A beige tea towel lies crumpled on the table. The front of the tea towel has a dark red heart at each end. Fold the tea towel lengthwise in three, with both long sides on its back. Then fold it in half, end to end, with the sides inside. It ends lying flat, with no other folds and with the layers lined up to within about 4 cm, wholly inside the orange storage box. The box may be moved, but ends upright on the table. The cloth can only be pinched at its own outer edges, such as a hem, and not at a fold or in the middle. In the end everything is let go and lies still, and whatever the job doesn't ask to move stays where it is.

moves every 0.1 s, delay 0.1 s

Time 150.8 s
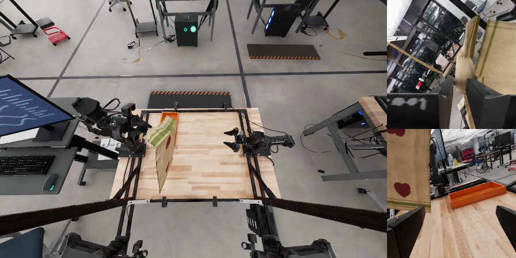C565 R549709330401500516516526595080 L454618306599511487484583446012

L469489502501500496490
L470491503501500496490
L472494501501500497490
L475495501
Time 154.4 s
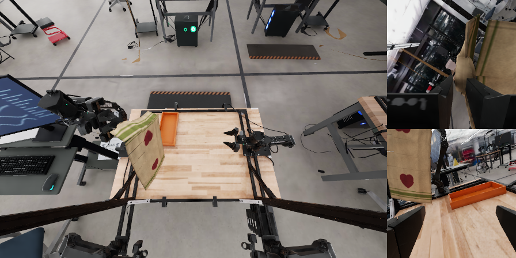C565 R549709330401500516516526595080 L428611309599500487493585447012

hold
hold
hold
hold
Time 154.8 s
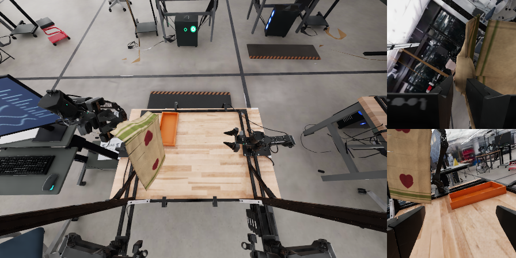C565 R549709330401500516516526595080 L428611309599500487493585447012

hold
hold
hold
hold
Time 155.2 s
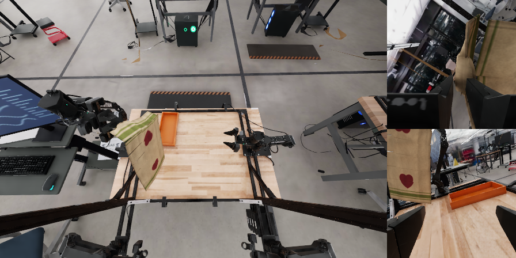C565 R549709330401500516516526595080 L428611309599500487493585447012

hold
hold
hold
hold
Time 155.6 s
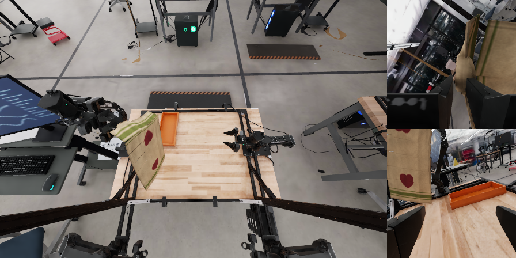C565 R549709330401500516516526595080 L428611309599500487493585447012

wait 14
L504508500501501501490
L509517501503501502490
L514526499505503504490
L517530497507504506490
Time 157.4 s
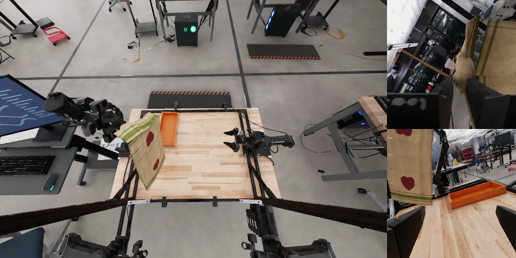C565 R549709330401500516516526595080 L430616309599503486491586450012

L516527497506504505490
L517526493508503505490
L519527491511503505490
L515522492510502505490
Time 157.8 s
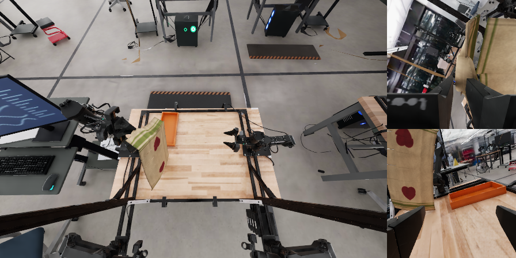C565 R549709330401500516516526595080 L436626307598512482482590460012

L517523492509502505490
L519525491509501504490
L519525491509501504490
L519525490508502504490
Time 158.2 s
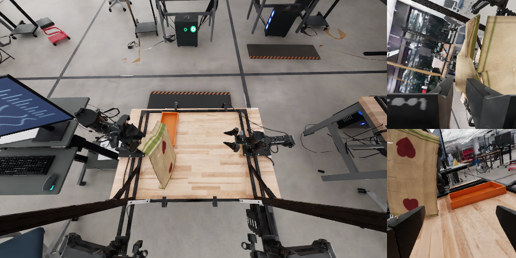C565 R549709330401500516516526595080 L444636303596521482475593473012

L521526491507501505490
L521526490507501505490
L519523491506501504490
L517519493505500503490
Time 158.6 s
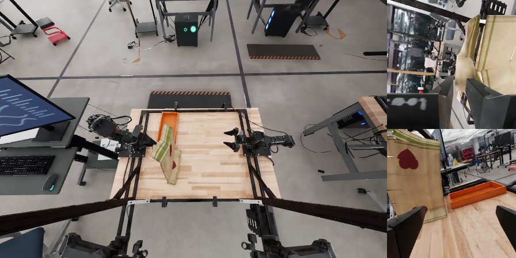C565 R549709330401500516516526595080 L454648298594531484466593485012

L515516494504500503490
L512513494503501503490
L510511496503500502490
L506507498
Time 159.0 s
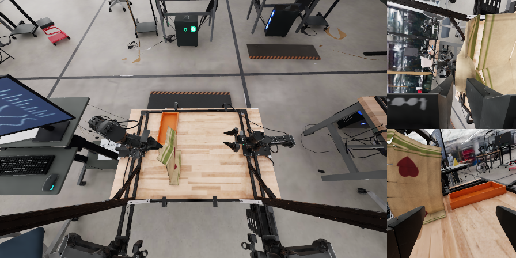C565 R549709330401500516516526595080 L459653296592535485463592489012

L505505498502500501490
L505504498
L505505498
L504505498501501501490
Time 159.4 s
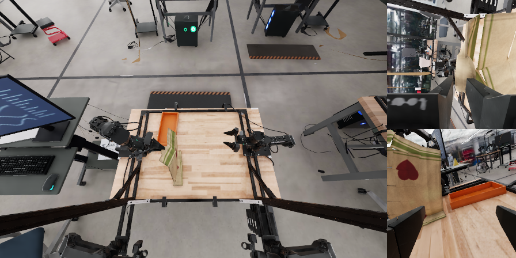C565 R549709330401500516516526595080 L461656295592537485462592491012

L503504499
L503503499
L503503499501500501490
L504504499
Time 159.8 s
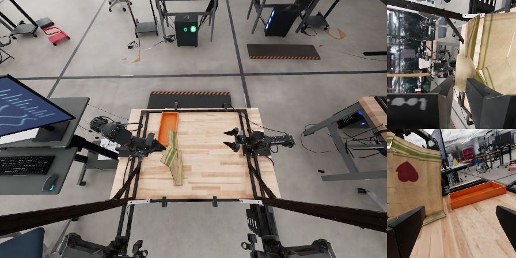C565 R549709330401500516516526595080 L462657295591538485461592492012

L502502499
hold
hold
hold
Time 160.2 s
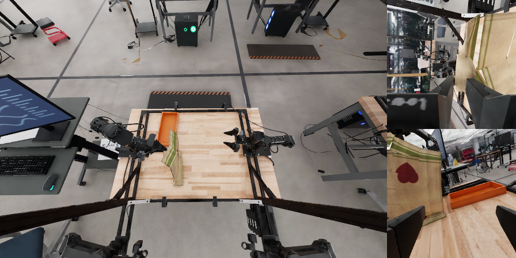C565 R549709330401500516516526595080 L463658294591539485460591493012

L503500499
L511503495
L522505491501500501490
L532509486
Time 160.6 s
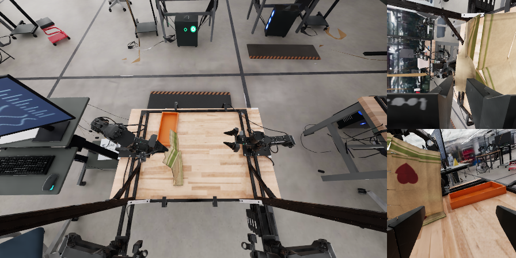C565 R549709330401500516516526595080 L466659293591539486460591493012

L541513482501500502490
L550520480502500502490
L557527478502500502490
L562535478502500502490
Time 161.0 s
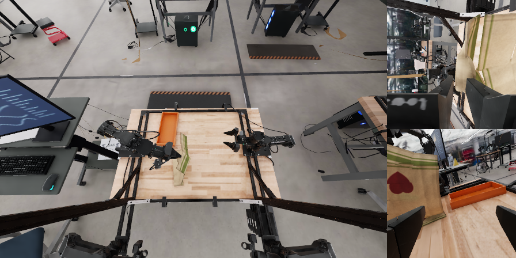C565 R549709330401500516516526595080 L483666286590542487457590495012

L565543480502500503490
L566551481502500503490
L564559484502500503490
L561566487501500503490
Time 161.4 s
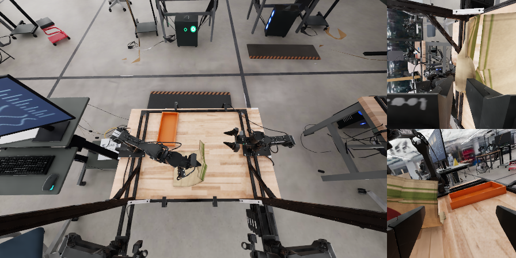C565 R549709330401500516516526595080 L512689278587547488452588498012

L556570491501500503490
L550573494502500502490
L544574498502501502490
L536572500501501502490
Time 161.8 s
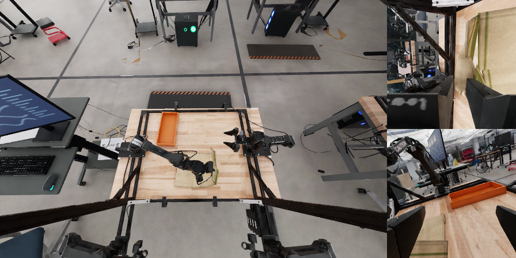C565 R549709330401500516516526595080 L530715276586551489449586500012

L528566502501500502490
L521558503
L515548503501500502490
L511536503
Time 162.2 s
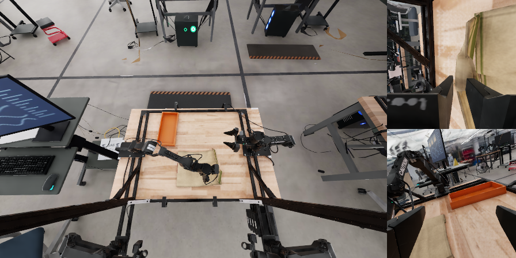C565 R549709330401500516516526595080 L540741277584553490446584501012

L506521503
L502508501
hold
hold
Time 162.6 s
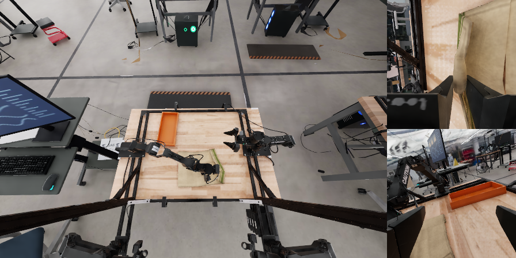C565 R549709330401500516516526595080 L543749278584554490446584501012

hold
hold
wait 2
L496496501
L492491501
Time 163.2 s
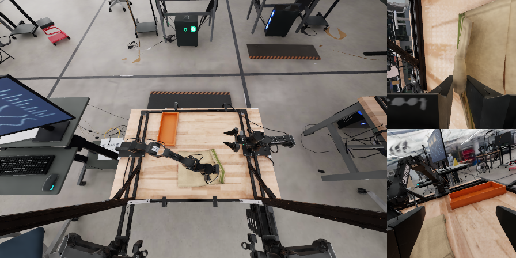C565 R549709330401500516516526595080 L542749278583554490446584501012

L484479502
L478470502
L471461504
L466456505
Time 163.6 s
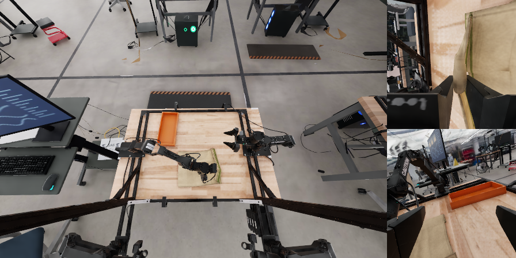C565 R549709330401500516516526595080 L534738279583554489446584502012

L464453506499500500490
L464454506
L463455508497500499490
L463455509496500499490
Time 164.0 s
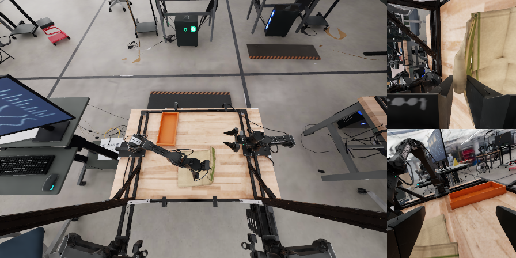C565 R549709330401500516516526595080 L521721281584554489446584501012

L463456510495500499490
L462456511495500499490
L462457512495500498490
L462456512494500498490
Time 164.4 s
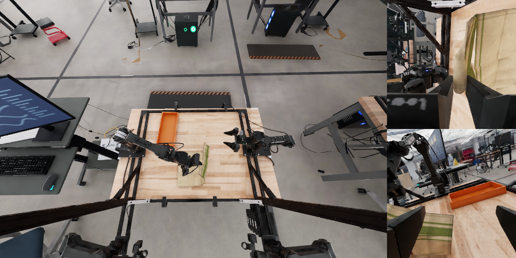C565 R549709330401500516516526595080 L507703285585551486448585495012

L462457512494500498490
L462456513494500498490
L463458514494499497490
L463457515493497497490
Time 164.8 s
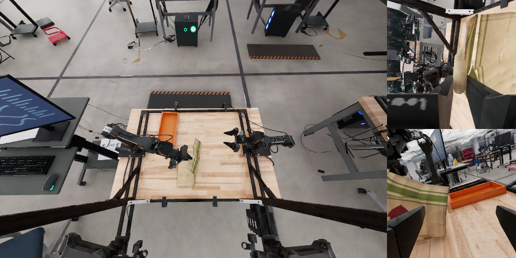C565 R549709330401500516516526595080 L492685290586547482451586488012

L463457518492496496490
L463457520491496495490
L464457521491495494490
L464457521491495494490
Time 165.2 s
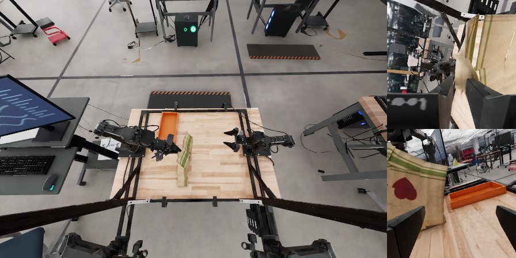C565 R549709330401500516516526595080 L476666298591538482458587474012

L463457521491494494490
L464457522491494495490
L463458522492494494490
L463458523493493493490
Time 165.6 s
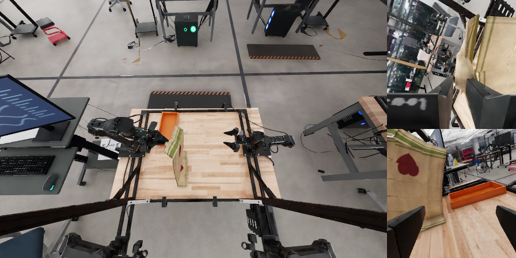C565 R549709330401500516516526595080 L461649306595529486468586461012

L462459522494492492490
L462459524494491492490
L463461523495490491490
L465462522496490491490
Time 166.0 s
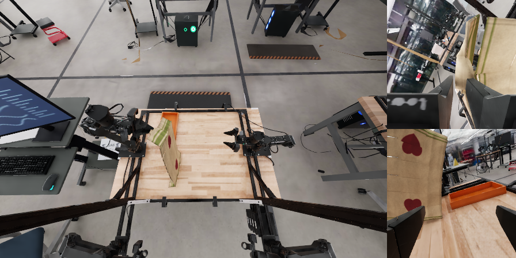C565 R549709330401500516516526595080 L448634313598519494481586453012

L467466520497491492490
L469468519497491493490
L475474513498493494490
L479479513499494495490
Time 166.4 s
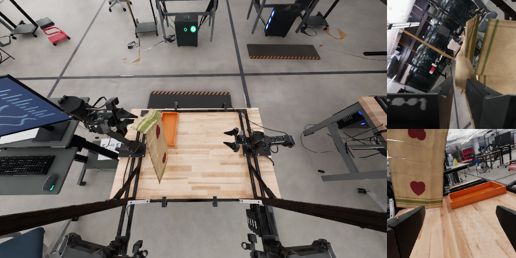C565 R549709330401500516516526595080 L435620321600507505497586448012

L485486509499496496490
L491491506499497498490
L496496503
L499498503
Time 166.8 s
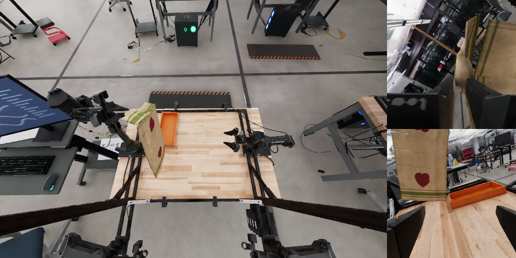C565 R549709330401500516516526595080 L429615325599501511505585447012

hold
hold
hold
hold
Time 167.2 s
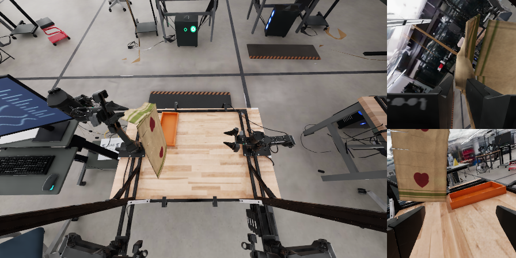C565 R549709330401500516516526595080 L429615325599501511505584447012

hold
hold
hold
hold
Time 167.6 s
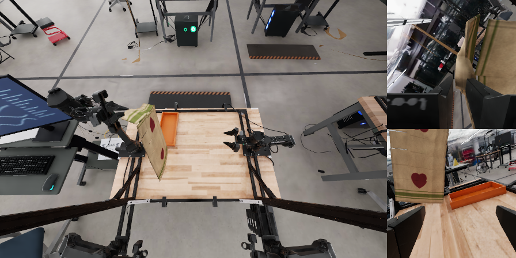C565 R549709330401500516516526595080 L429615325599501511505584447012

hold
hold
hold
hold
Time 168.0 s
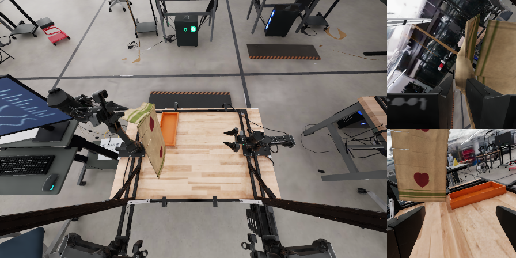C565 R549709330401500516516526595080 L429615325599501511505584447012

hold
hold
hold
hold
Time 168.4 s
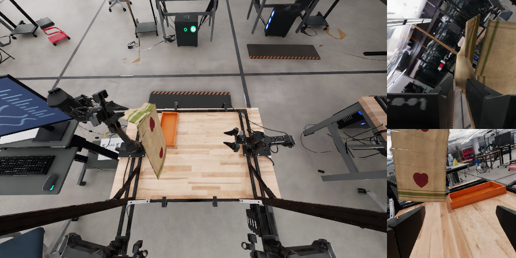C565 R549709330401500516516526595080 L429615325599501511505584447012

hold
hold
hold
hold
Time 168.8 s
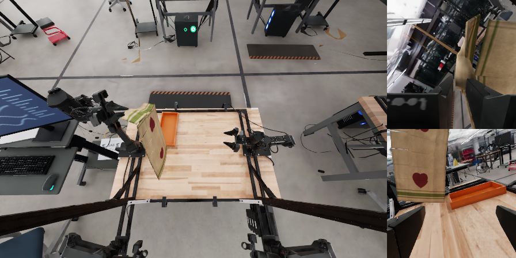C565 R549709330401500516516526595080 L429615325599501511505584447012

hold
hold
hold
hold
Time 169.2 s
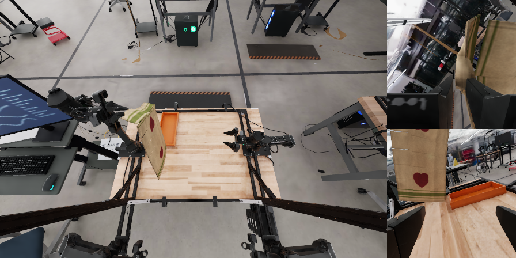C565 R549709330401500516516526595080 L429615325599501511505584447012

hold
hold
hold
hold
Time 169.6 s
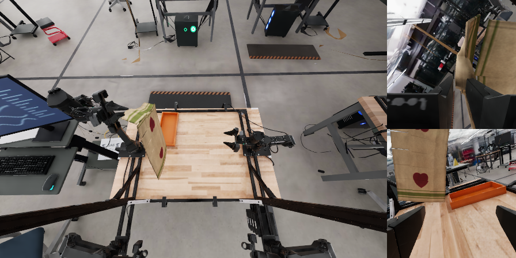C565 R549709330401500516516526595080 L429615325599501511505584447012

hold
hold
hold
hold
hold
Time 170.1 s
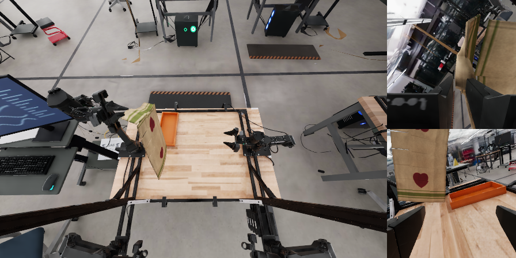C565 R549709330401500516516526595080 L429615325599501511505584447012

hold
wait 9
L503509499500502502490
L504513500499502503490
L506520497499504505490
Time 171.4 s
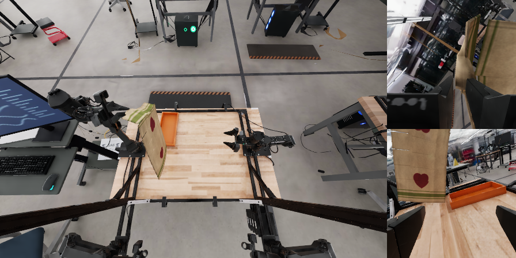C565 R549709330401500516516526595080 L430617324600504509502584446012

L505515499499503503490
L512515498499505503490
L512510497500505503490
L518515497500507504490
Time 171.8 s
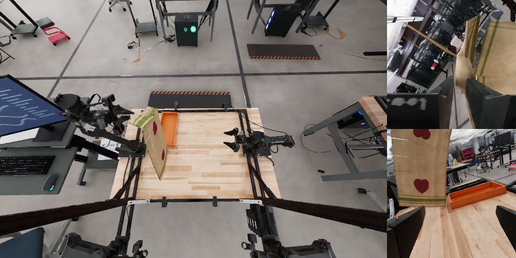C565 R549709330401500516516526595080 L432623324600508506496584445012

L523519496500508505490
L528523494500510506490
L529523492501510506490
L529522492502509505490
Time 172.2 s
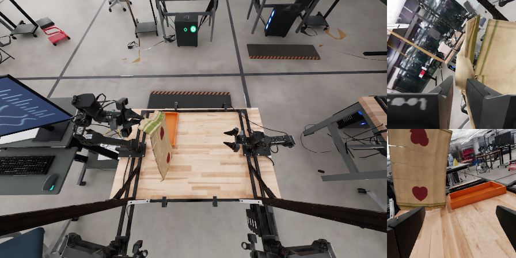C565 R549709330401500516516526595080 L442630322599515494484583447012

L529522490503509505490
L528522488503509506490
L527522487504509506490
L527522486504508506490
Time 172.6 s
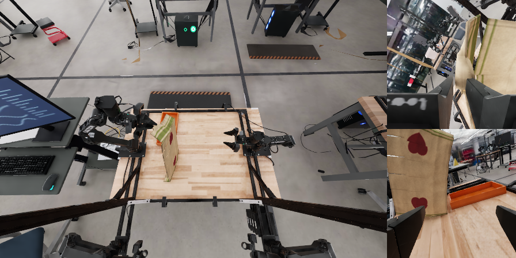C565 R549709330401500516516526595080 L456641317595526482469583453012

L527523486505507506490
L526521486505507505490
L526521485505506505490
L525522484506505505490
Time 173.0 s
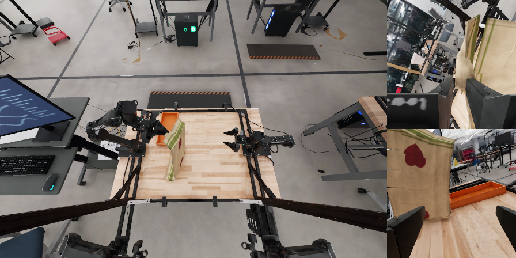C565 R549709330401500516516526595080 L467649312591534475458582461012

L525521483507504505490
L525522484507504505490
L523520485506504504490
L519517487504504503490
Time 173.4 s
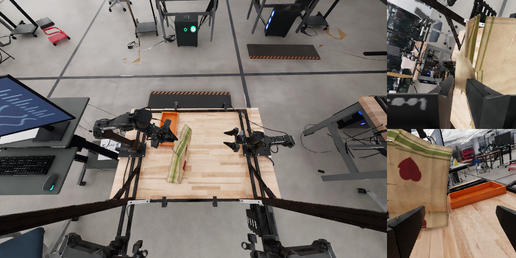C565 R549709330401500516516526595080 L477658306586543473450582472012

L515512490504503503490
L509507494502501502490
L507505495502501501490
L507507495502501501490
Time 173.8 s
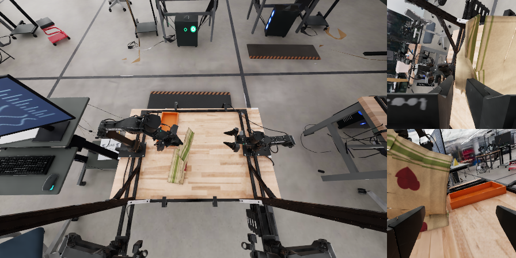C565 R549709330401500516516526595080 L482663303584548472446581477012

L507507495502502501490
L505505496
L504504497501501501490
L504503498
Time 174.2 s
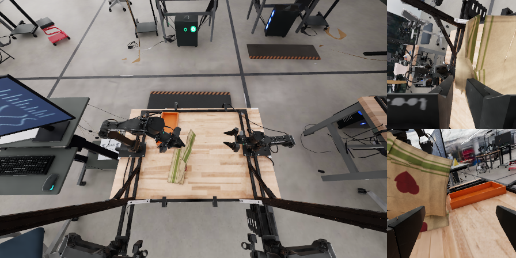C565 R549709330401500516516526595080 L485665301582549472445581480012

L504502498501500501490
L503503498
L503502497501501501490
L503503498
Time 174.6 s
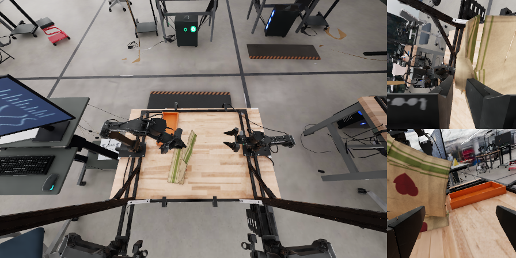C565 R549709330401500516516526595080 L486666300582551472444580481012

L501501499
hold
hold
hold
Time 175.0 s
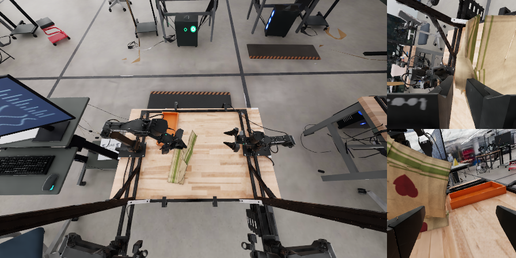C565 R549709330401500516516526595080 L487667300581551472443580482012

hold
L504504499
L515511495502500500490
L529523491504501500490
L542536487505501500490
L551549484505501500490
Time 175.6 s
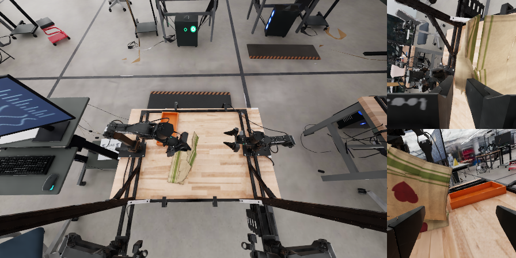C565 R549709330401500516516526595080 L495673297581552473443581485012

L553560480506501500490
L552570477507501500490
L547578475507501500490
L540583475507502500490
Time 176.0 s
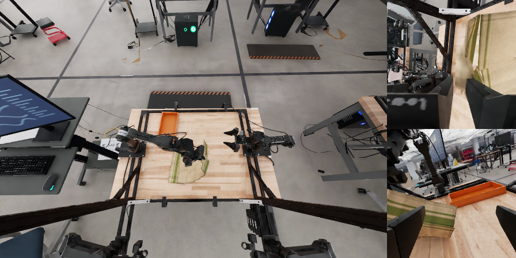C565 R549709330401500516516526595080 L515699289580555476442581493012

L531584477507502500490
L523580479507501500490
L515573482506501500490
L508562486505501500490
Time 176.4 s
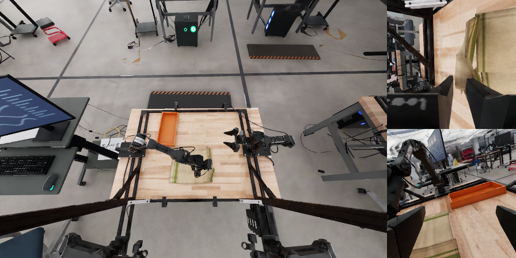C565 R549709330401500516516526595080 L527736279579558480442581503012

L503547490504501500490
L501527494
L500511498
L500502500
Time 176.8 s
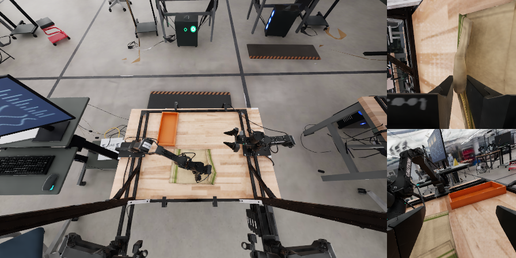C565 R549709330401500516516526595080 L527749276579558481442581507012

hold
hold
hold
hold
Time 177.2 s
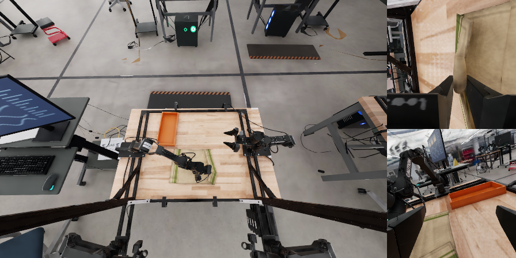C565 R549709330401500516516526595080 L527749277579558481442581507012

hold
L503499500500500500519
L506498499500500500519
L512497499500500499530
L515497499500500499517
L524498499500500498509
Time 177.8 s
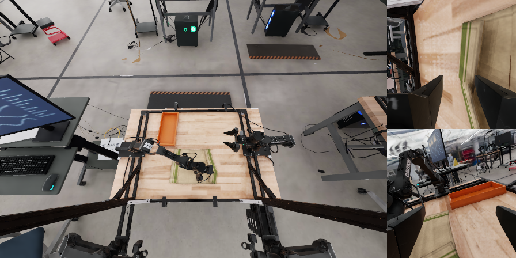C565 R549709330401500516516526595080 L532747276580557481443582507043

L531498498
L535499498500500498500
L533499498
L522500498500500498500
